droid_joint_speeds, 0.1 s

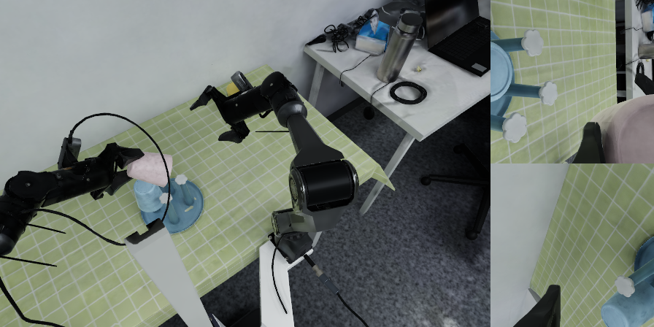R joints -24 68 -52 51 62 15, 299 -267 258, 59 48 -65, -58 -31 -75, 100. L joints -36 86 -70 -55 40 -10, 272 -50 288, 21 -83 -52, -6 -54 84, 59. Camera -208 -3 878, 46 -34 -82, -59 -81 0

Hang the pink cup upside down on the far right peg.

[0.03, 0.40, -0.39, -0.44, -0.13, -0.17, 0.00, -0.09, 0.06, -0.14, 0.38, 0.04, 0.04, 0.53]
